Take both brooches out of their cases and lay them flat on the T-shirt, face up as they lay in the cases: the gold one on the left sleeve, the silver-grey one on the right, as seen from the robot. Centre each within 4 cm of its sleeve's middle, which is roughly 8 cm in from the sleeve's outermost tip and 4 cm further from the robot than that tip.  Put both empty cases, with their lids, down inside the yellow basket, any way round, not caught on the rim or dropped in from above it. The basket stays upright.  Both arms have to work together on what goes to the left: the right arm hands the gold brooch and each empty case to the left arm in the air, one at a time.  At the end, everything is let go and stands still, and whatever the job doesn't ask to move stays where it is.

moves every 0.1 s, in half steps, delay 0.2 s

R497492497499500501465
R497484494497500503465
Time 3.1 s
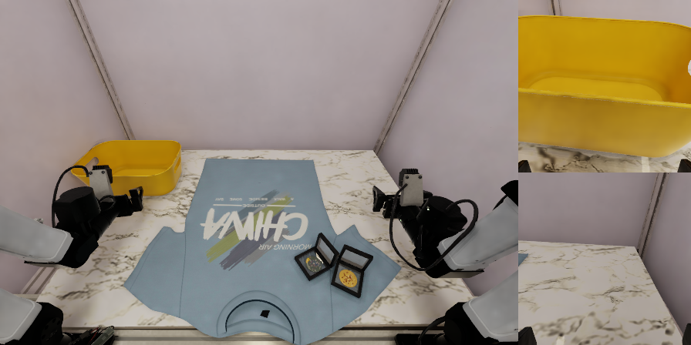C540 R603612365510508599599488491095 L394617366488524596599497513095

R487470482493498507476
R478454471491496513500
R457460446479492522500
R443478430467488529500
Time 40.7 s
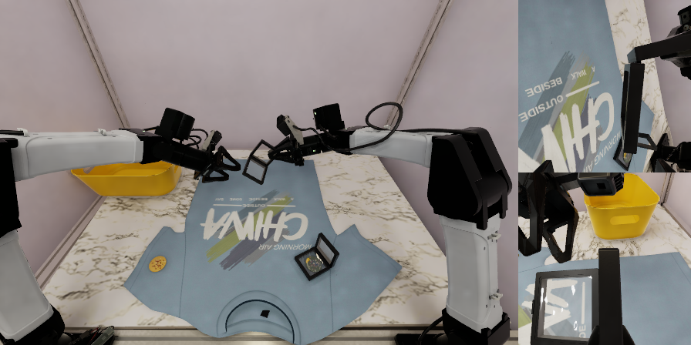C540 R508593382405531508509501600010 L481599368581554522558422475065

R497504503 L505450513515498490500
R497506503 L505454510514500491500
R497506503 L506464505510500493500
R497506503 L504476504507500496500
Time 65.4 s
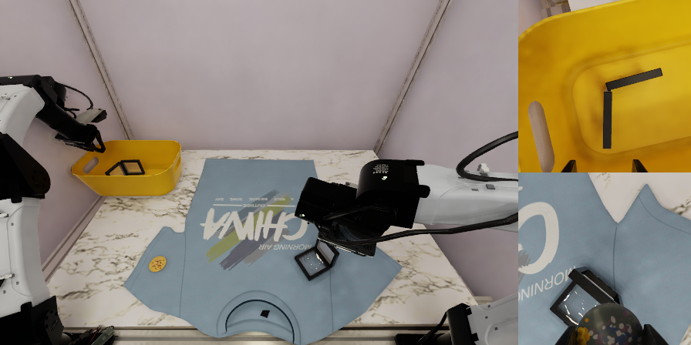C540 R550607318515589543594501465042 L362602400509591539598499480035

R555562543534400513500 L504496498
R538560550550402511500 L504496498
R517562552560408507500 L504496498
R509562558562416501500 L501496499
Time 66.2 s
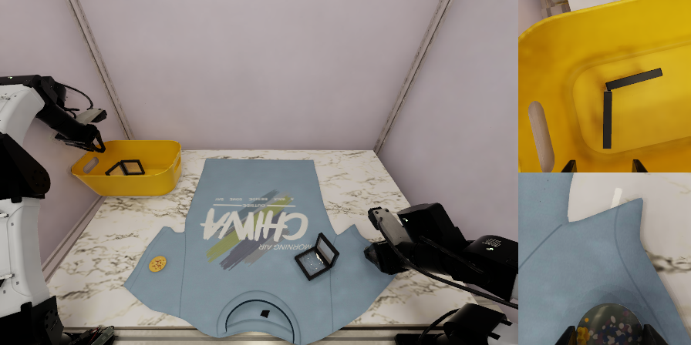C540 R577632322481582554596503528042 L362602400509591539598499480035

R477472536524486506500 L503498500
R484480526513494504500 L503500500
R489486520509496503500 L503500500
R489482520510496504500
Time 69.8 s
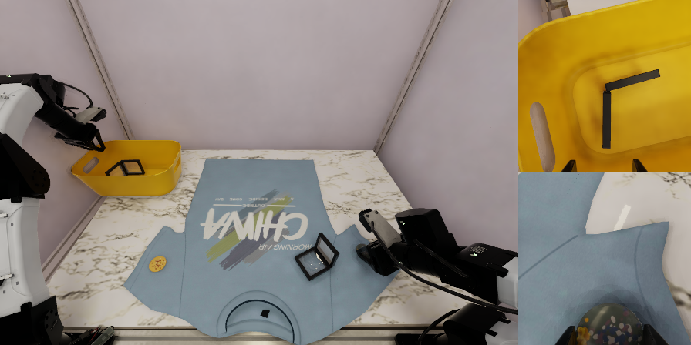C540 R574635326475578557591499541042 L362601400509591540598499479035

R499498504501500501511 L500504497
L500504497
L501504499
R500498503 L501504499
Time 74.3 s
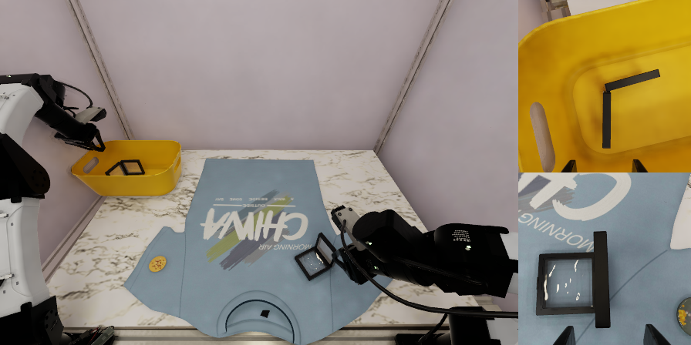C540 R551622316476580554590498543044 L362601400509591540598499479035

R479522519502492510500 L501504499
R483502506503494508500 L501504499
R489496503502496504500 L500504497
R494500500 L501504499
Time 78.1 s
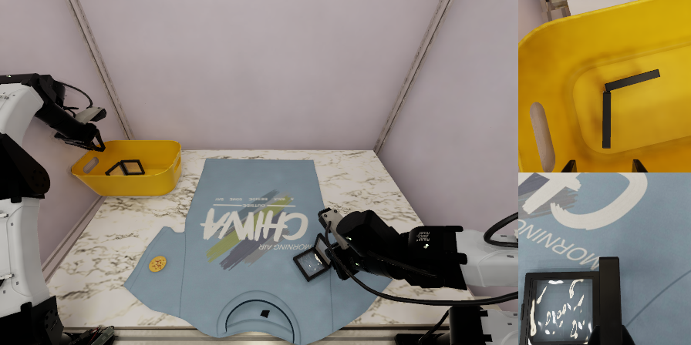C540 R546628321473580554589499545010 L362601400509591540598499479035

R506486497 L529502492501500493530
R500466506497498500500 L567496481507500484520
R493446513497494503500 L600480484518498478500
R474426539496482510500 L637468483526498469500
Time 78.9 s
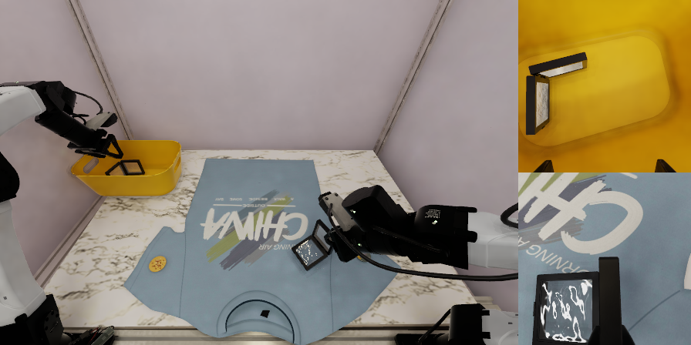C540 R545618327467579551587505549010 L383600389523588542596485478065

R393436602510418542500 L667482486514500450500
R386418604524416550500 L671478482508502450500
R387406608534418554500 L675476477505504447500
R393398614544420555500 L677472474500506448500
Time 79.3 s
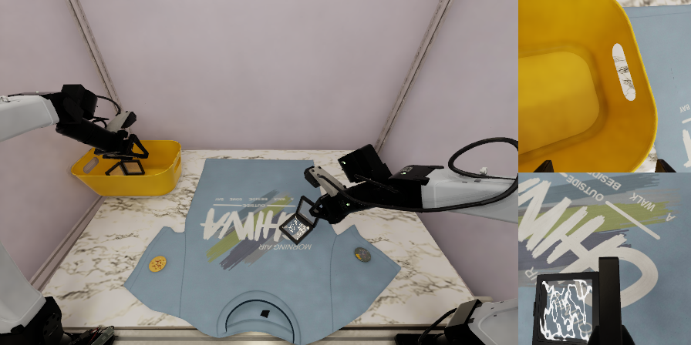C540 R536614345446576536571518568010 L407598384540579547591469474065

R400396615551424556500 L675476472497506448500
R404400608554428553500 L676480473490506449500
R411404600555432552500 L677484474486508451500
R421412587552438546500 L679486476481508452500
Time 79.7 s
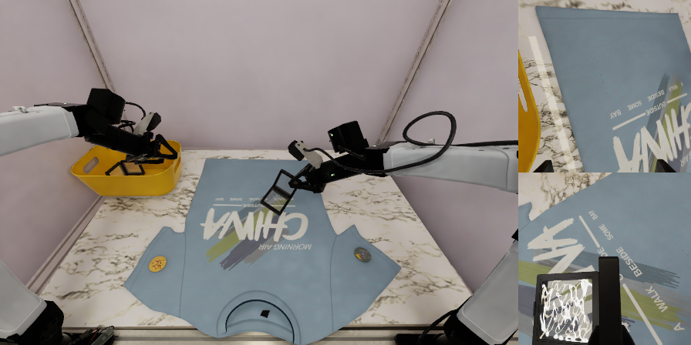C540 R522605365422557525542519589010 L434595378559568544581450470065

R430420577550444544500 L679490476477510454500
R456438544536458531500 L662502479476510461500
R475454515525472523500 L647516487476508467500
R488474489507482512500 L619528499479504475500
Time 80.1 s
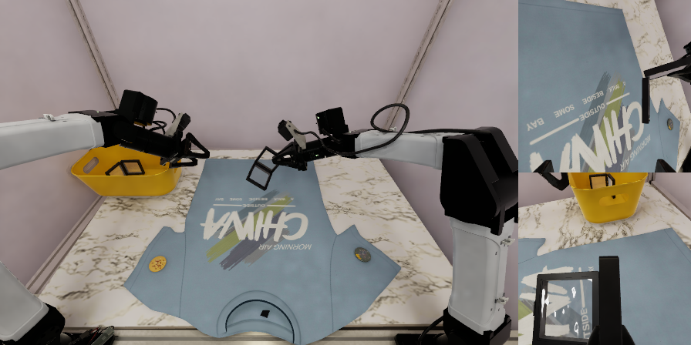C540 R510596382408537514517504598010 L461590372575557535566433467065

R488486483499490507500 L599526511485502481500
R488490486497492503500 L566516518493498488500
R490490488497492503500 L540508521498498490500
R493490490497494503500 L516496515504498493500
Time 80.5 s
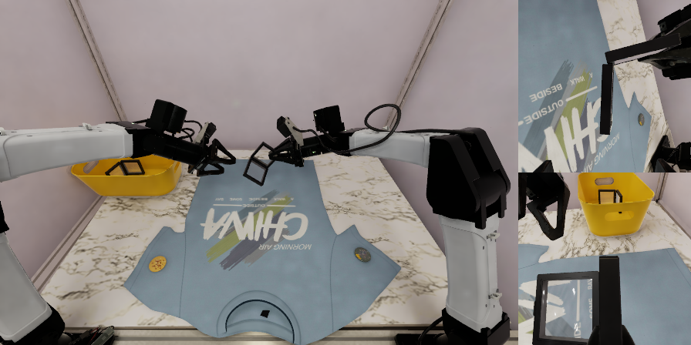C540 R508595383406532510511500599010 L479594368582552525558423472065

R493490490499494504500 L502488510508498494500
R494488492499494504500 L502492507507500496500
R494488492499494504500 L502494507505500494500
R494490492499494504500 L502496507504500496500
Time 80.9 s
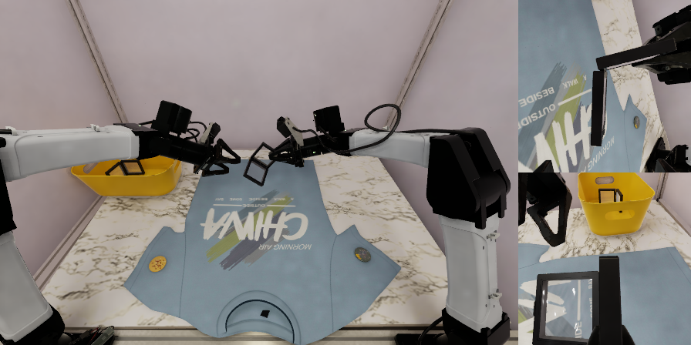C540 R509595383406532510511501599010 L481593369583550525556422472065

R494488492499494504500 L502496507504498496500
R493488490499494504500 L500498506
R493488490499494504500 L500498506
R494488492499494504500 L500498506
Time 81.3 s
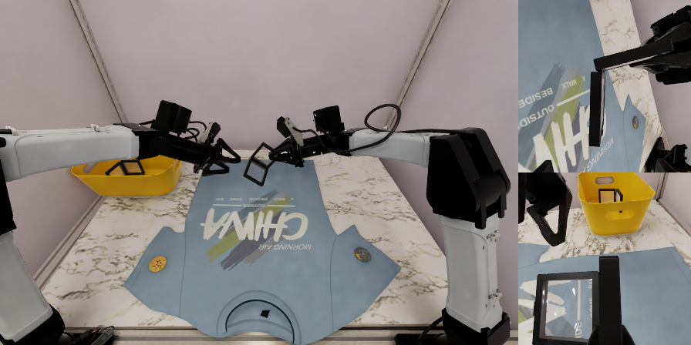C540 R509595383406532510511501599010 L481593369583550525556422471065

R494488492499494504500 L500498506
R494490492499494504500 L500498506
R494488492499494504500 L500498506
R494488492499494504500 L500500506
R494488492499494504500 L500500506
R494488492499494504500 L500500506
R494488492499494504500
R494488492499494504500
R493490493500494503500
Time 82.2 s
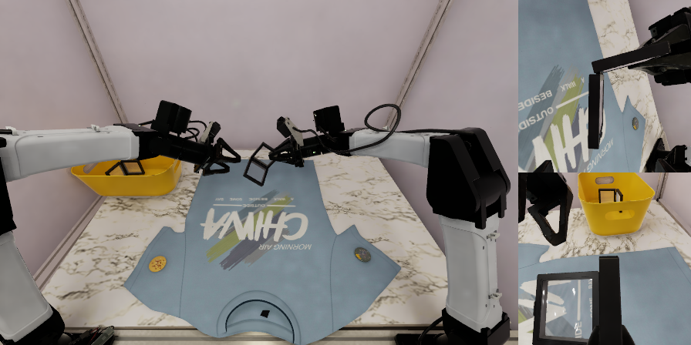C540 R509595383406532510511501599010 L481593370583549526555422471065

R494492495
R496496496
R497504497
R497504497
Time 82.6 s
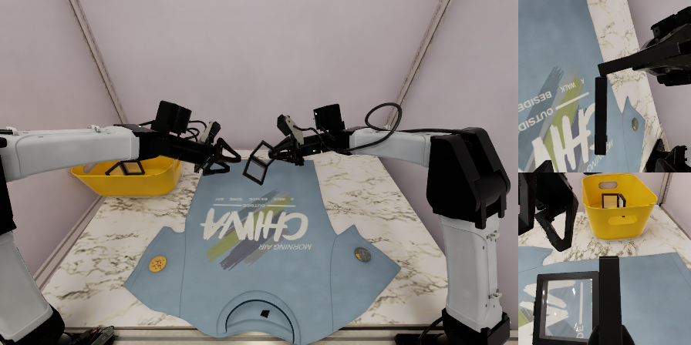C540 R508593382405531509509501600010 L481593370583548526555422470065

R497504497
R497504497
R497504497
R497504497
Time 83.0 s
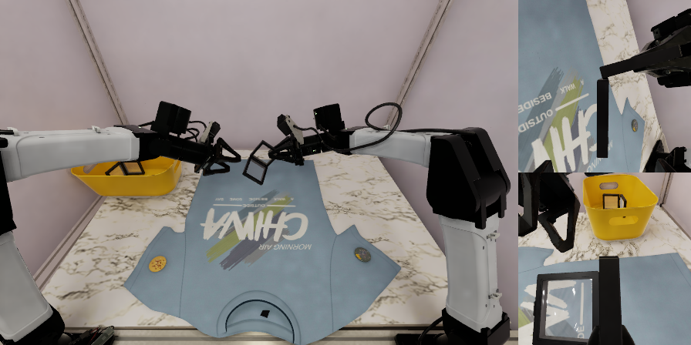C540 R508593382405530508509501600010 L481593370584548527554421471065

R497506497
R497504497
R497504497
R497504497 L510510507
R497504497 L520518516500498503500
R497504497 L543534527
R497504497 L568550539499496504500
R497504500 L576558541
L576556533
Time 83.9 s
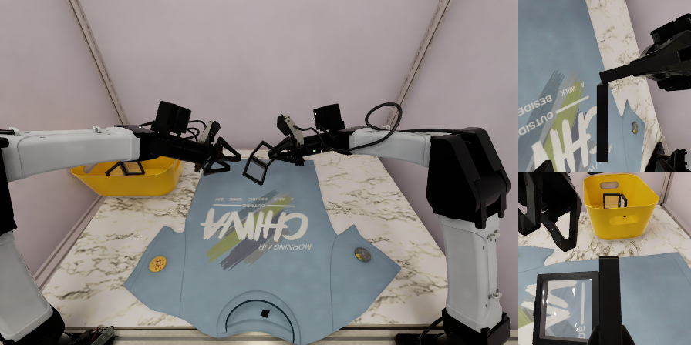C540 R508593382405531508509501600010 L482593371583548528555422471065

L549536524
R500504500 L530514523
R499506499 L513498512506500497500
R500504500 L508492500504506496500
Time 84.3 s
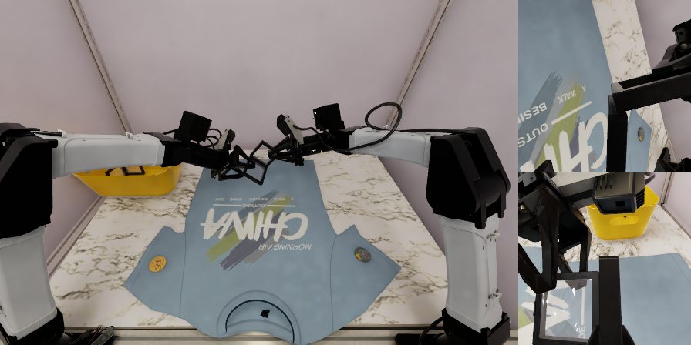C540 R508593382405531508509501600010 L491601373583550526556422472065

R500504500 L507498496503506497495
R500504500 L505500494501506499495
R500504500 L506502497501506499492
R500504500 L506502497501504499492
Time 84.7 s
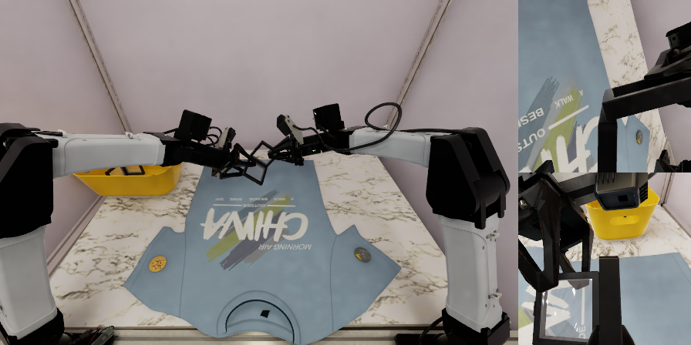C540 R508593382405531508509501600010 L492599374583549527555422471063

R500504500 L506502497501504499492
L504502498501504499492
L506502497501504499492
L504502496500504500492
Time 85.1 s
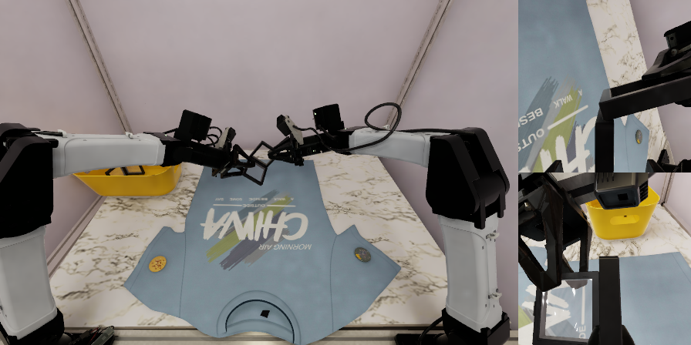C540 R508593382405531508509502600010 L492599374583548527555422471052

L504502496500504500492
L504504496500504500492
L504504496500504500492
L504504496500504500492
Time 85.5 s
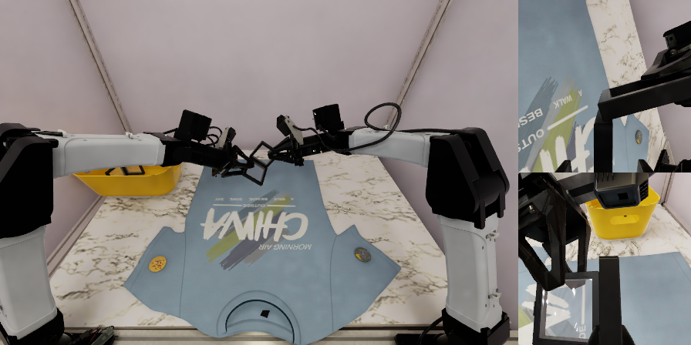C540 R508593382405531508509502600010 L492599374583548527555422471040

L504504496500504500492
L504504496500504500492
L503504497500504500492
L504504498500504500492
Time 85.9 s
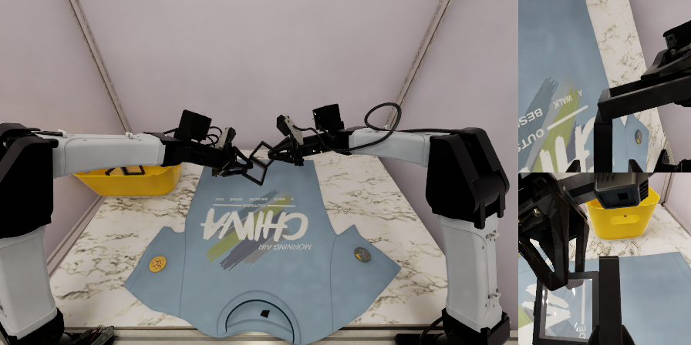C540 R508593382405531508508502600010 L492599374583548527555422471029

L503504500500502500492
L503504500500502500492
L503504500501502501492
L503504500501502501493
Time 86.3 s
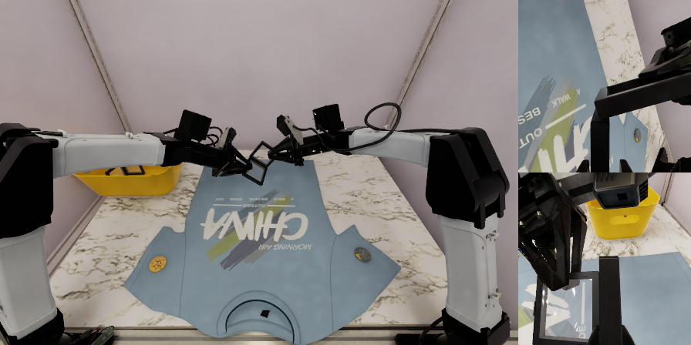C540 R508593382405531508508501600010 L492599374584548526554421470018

L501504501501502501494
L501504501501502501495
L504502501503502500495
L504502501503502500495
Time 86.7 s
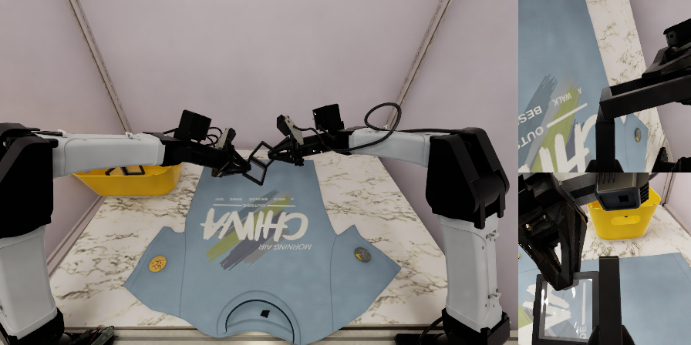C540 R508593382405530507508501600010 L492599373584548526554421471009

L504502501503502500495
L504502501503502500506
L504502501
L504502501
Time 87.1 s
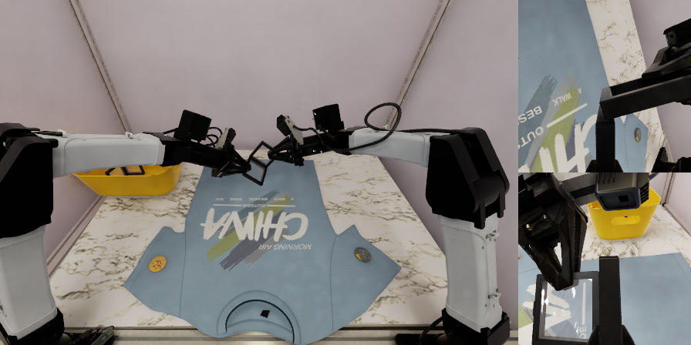C540 R508593382405530507508501600010 L492599373584548526554421471009

L504502501
L504502501
L504502501
L504502501
L504500501
L504502501
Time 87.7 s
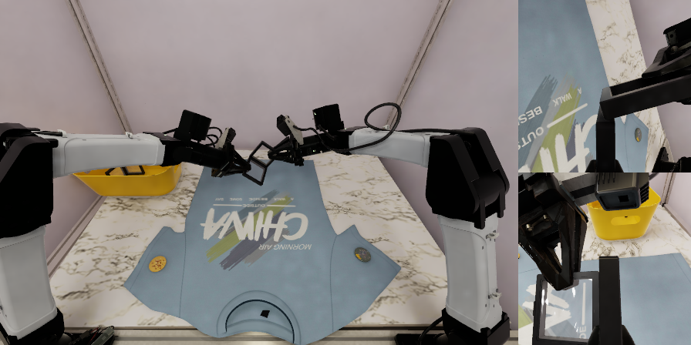C540 R508593382405530507508501600010 L492599374584548526554421470009

L504500501
L504500501
L504502501
L504502501
R500502500500502500534 L504502501
R500502500500502500534 L504502501
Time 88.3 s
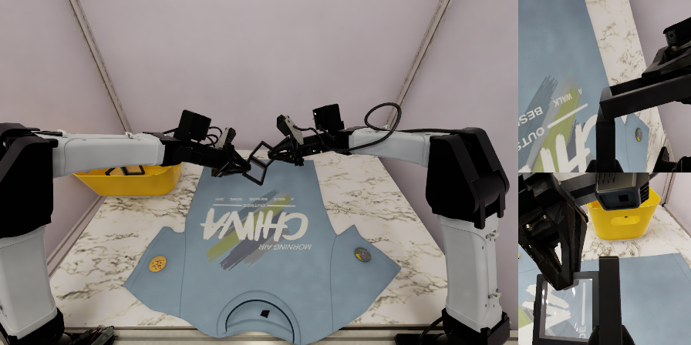C540 R508593382405530507508501600010 L492599374584548526554422470009

R500502500500500500525 L503502500
L503504497
L503506497
L501506499
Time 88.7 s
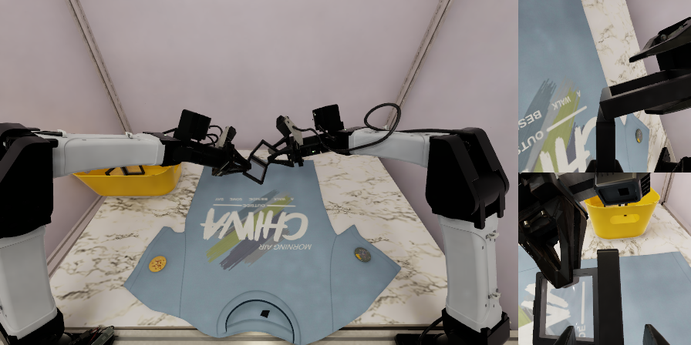C540 R508594382405531508509501600043 L492599374584547526554422468009

R517492497499500501500 L501506499
R532488495 L501506499
R566480488497502500540 L501506499
R593468480496500502540 L501506499
R618452474500500503538 L491502497
R622438466506498505512 L483496495
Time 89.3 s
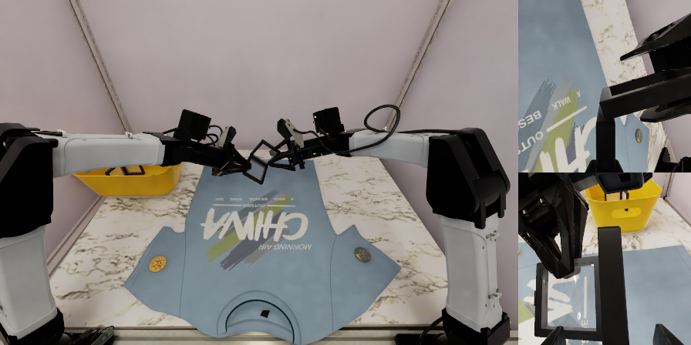C540 R510597381406533507509504599069 L492599374584547526554422468009

R610442455507494507508 L457480496497494506500
R597454449504492507500 L432468497499490510500
R565468457503492506500 L387450506502482521500
R538476465500492506500 L353428513505474530500
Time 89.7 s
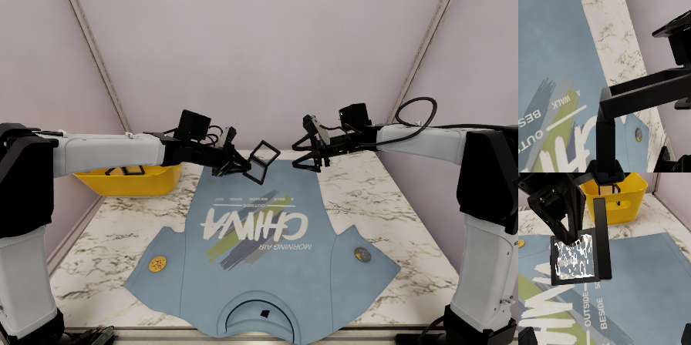C540 R528592380406533511513504599093 L491599374584548526554422468009

R511480477503492506500 L328426523508470538500
R500480486504492507500 L317432529509466546500
R498478487506492505500 L318452527506468549500
R501478490503494506500 L318476521499470554500
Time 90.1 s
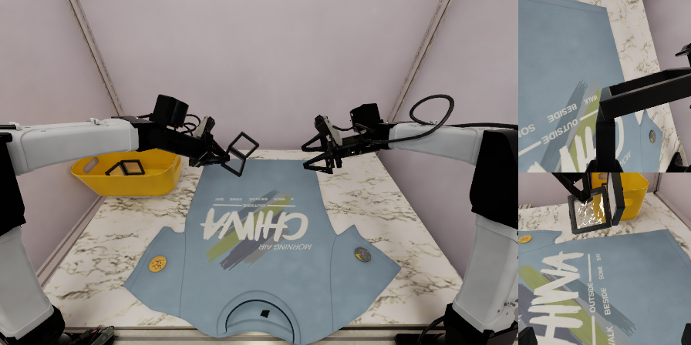C540 R533591377406533510511503599093 L473592378575555535565429472009

R503478491503494506500 L315494516493472557500
R503478491503494506500 L309500513492474558500
R503478491503494506500 L312512513488476560500
R503478491502494507500 L315532513482478560500
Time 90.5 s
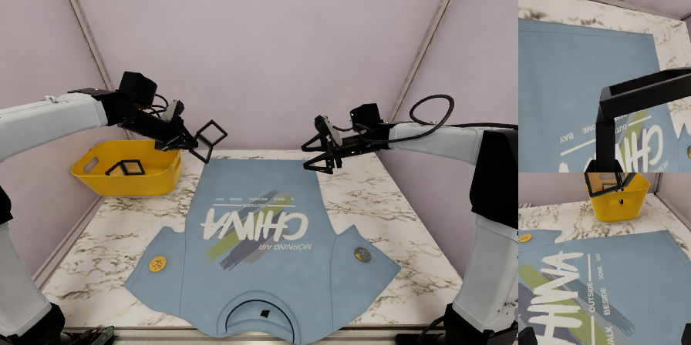C540 R533592377406533510511502599093 L448585385557567547581445480009

R501478493502496507500 L317554514474480560500
R501478493502496507500 L312564510468482560500
R501478493502496507500 L312574507465484561500
R501478493503496506500 L316578503464486559500
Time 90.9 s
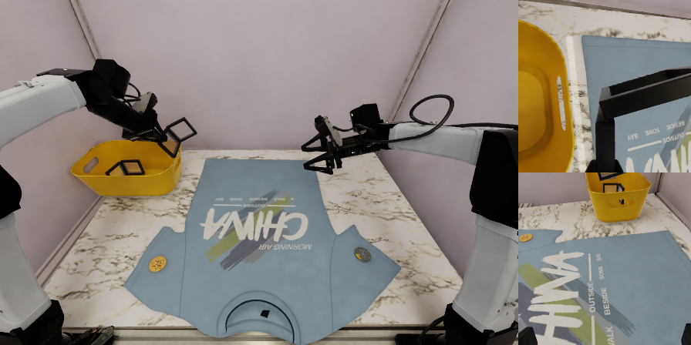C540 R533592377406533509511502599093 L423586392534579550594466490009

R501478493503496506500 L341598497464490554500
R501478493503496506500 L365612494463492548500
R501478493502496507500 L402630490467492538500
R501478493502496507500 L426636494474492531500
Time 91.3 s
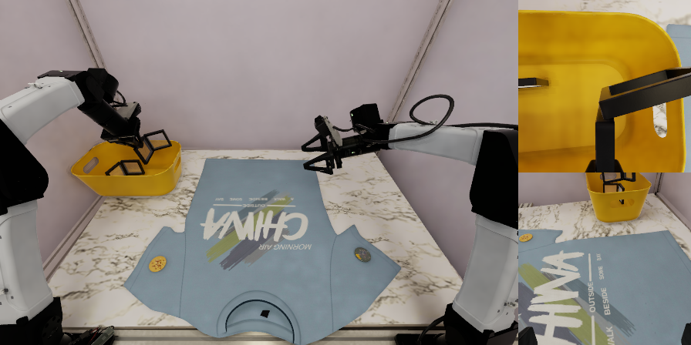C540 R533592377406533509511502599093 L399598397511590541599488498009

R503478494502496504500 L452624493484494520500
R503480494502496504500 L463608498491494516500
R503480494502496504500 L469578501498494511500
R501480496502496504500 L473556502500494511500
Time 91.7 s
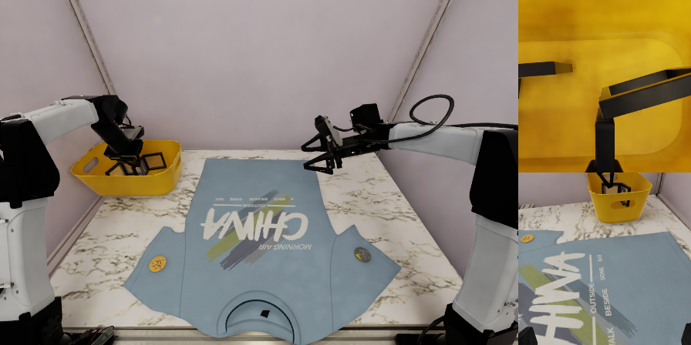C540 R533591377406532509510502599093 L391618397502595530600499499009

R503478497503498506500 L476532499500494508500
R503478497503498506500 L477518495497494509500
R503478497503498506500 L487494488499496504500
R503480497503496506500 L495478482499498499500
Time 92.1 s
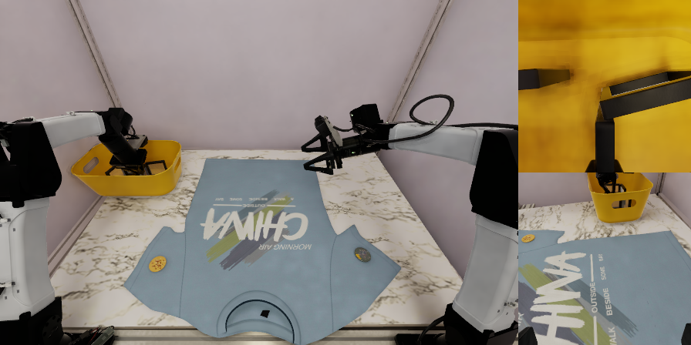C540 R533591377406532508510503599093 L390626399500595532600500499009

R503478497503496506500 L494480480
R503478497503498506500 L492482479
R503480497 L491482480
R503480497 L489482479
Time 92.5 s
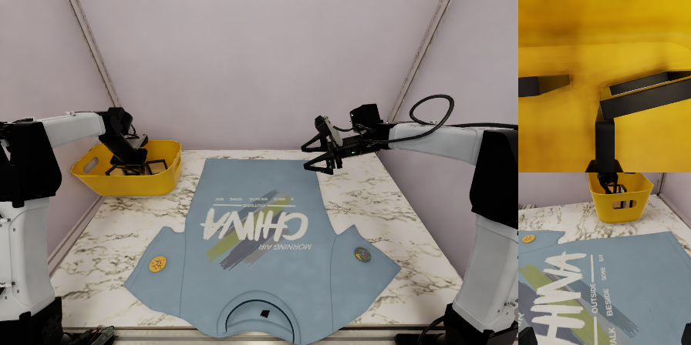C540 R533591377406532508510503600093 L391626399501594533600500498009

R503480497 L489482479
R503480497 L489482479499494501500
R503480497 L489482479499494501500
R501482496 L489482479499494501500
R501482496 L488478481
R501482496 L488478481
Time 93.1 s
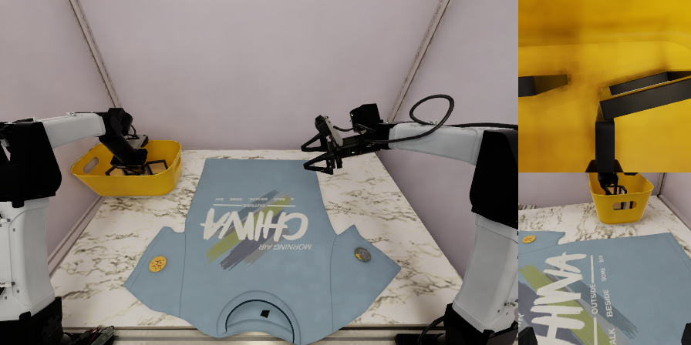C540 R533591377405532508509503600093 L391626399501594533600499498009

R503482497 L490480482
R501482496 L488480483
R501482496 L488480483
R501484496 L488480483
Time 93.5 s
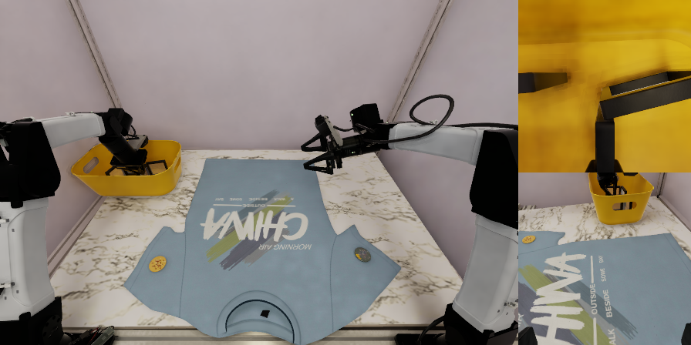C540 R533591377405531508509502600093 L391626399501594533600499498009

R503484497 L490480485
R503484497 L490478485
R503484497 L488480486
R501484496 L490484488
R501484496 L490488488496496502500
R501484496 L491488486
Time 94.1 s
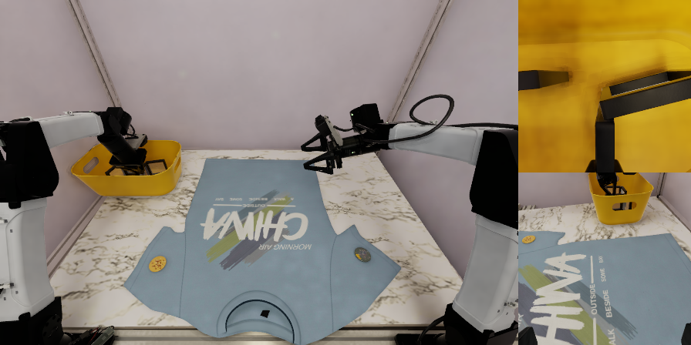C540 R533591377405531508509502600093 L391625398501594533600500498009

R503484497 L491488486
R503484497 L490488488
R503484497 L491488489
R501484496 L491488489
R501484496 L491488489
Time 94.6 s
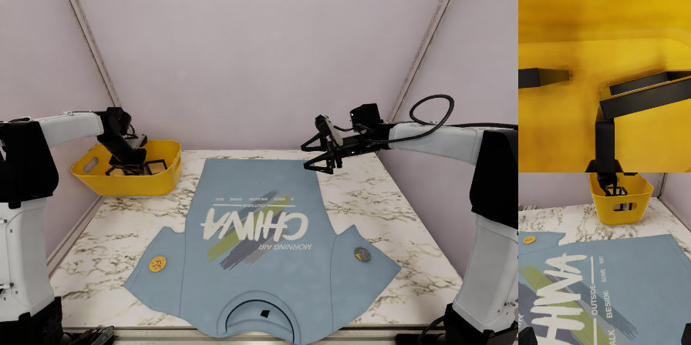C540 R533591377405531508509502600093 L391625398501594533600499498009

R501486496 L491486489
R501486496 L491486489
R501486496 L491486492
R501486496 L493486493
R501486496 L493486496
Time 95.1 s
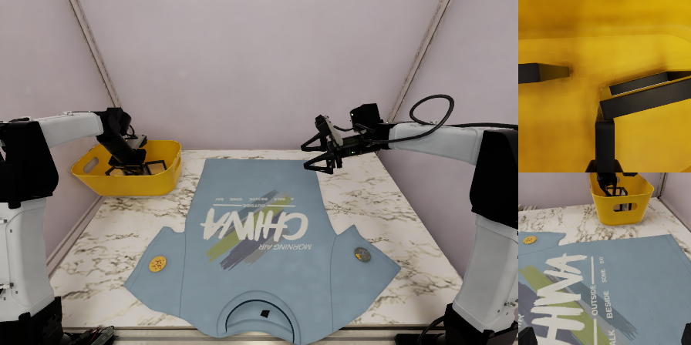C540 R533591376405531508509502600093 L390625397501595532600499498009

R501486496 L493484496
R501488496 L493484496
R501490499 L493484496
R501490499 L493484496
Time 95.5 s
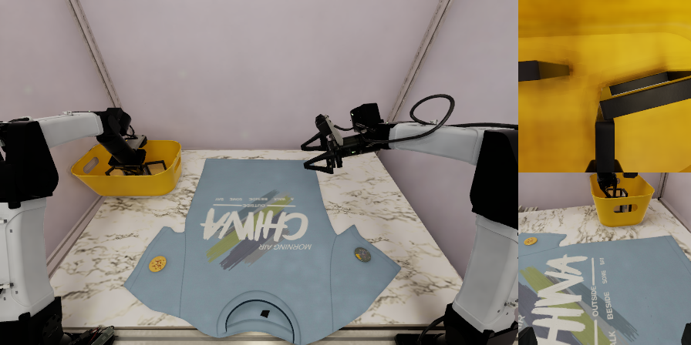C540 R533590376405530507509502600093 L390625397501595532600499498009

R501490499 L493484496
R501492499 L493484496
R501492499 L493484496
R501492499 L493484496
R501492499 L493484496
R501492499 L494486500
R501492499 L494488503
R501492499 L496492504
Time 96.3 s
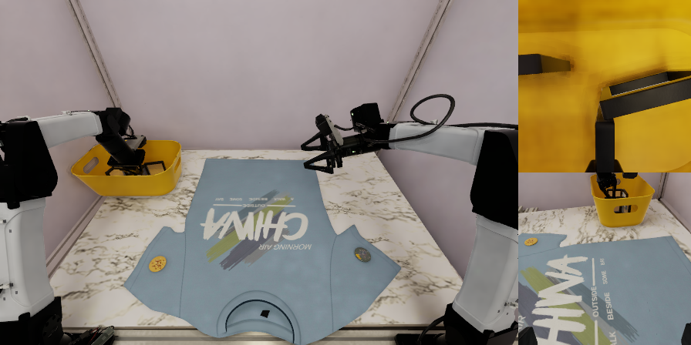C540 R533590376405530507508502600093 L390625396501595531600499499009

R501494499 L497494503
L497494503501498501527
L499494504501498501527
L497494503501498501520
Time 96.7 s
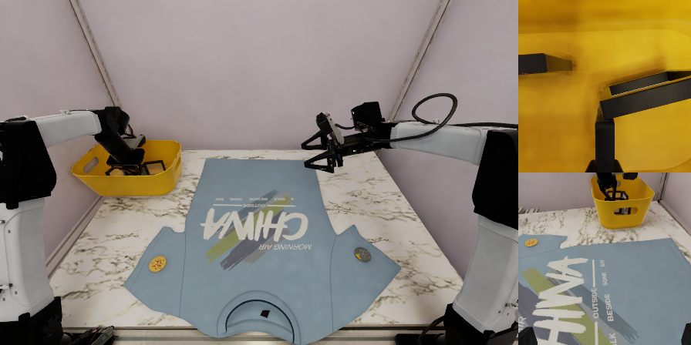C540 R533589376405530507508502600093 L390624396501595531600499499012

L497496503
L499498501
hold
hold
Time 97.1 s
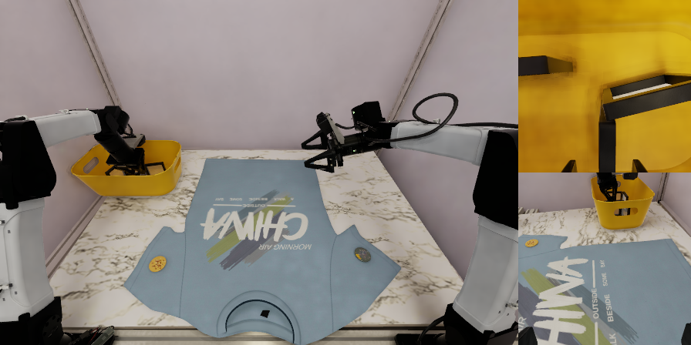C540 R533588376405530507508501600093 L390624396501595531600499499035

hold
L497498503
L496500502499496501500
L496488499
L494480495
L495450487
L498422482
L498390479496498502540
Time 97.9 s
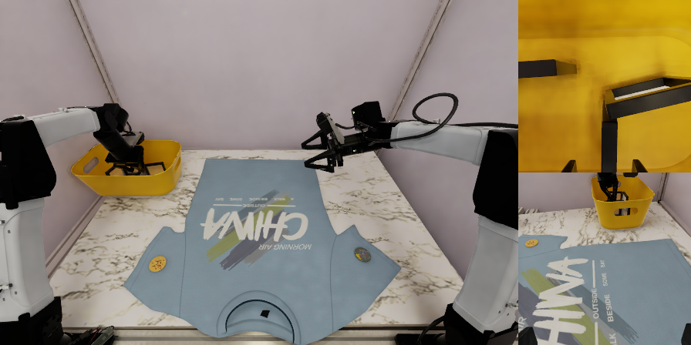C540 R533588376405530507508501600093 L390621397500595532600500500035

L498374473496498502540
L499416472492498500540
L499476469486498500520
L500530467480500498515
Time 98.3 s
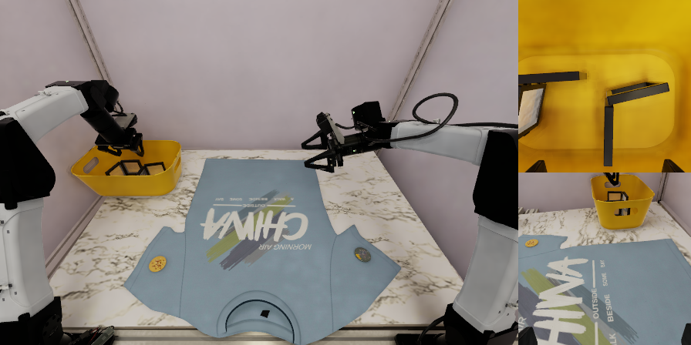C540 R533588376405530507508501600093 L389601398499593538600501501077

L502542477483502498500
L501538487489502498500
L501532490490502499500
L500526494493502499500
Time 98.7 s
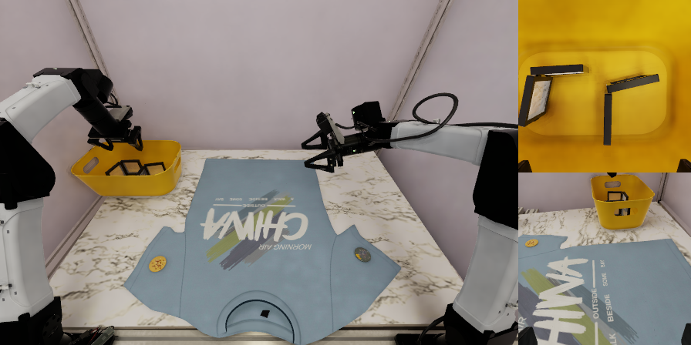C540 R533588376405530507508501600093 L389598395499594535600500501094

L501520496
L501520496
L501520496
L501520496
L501520496
L500518497
L500514500
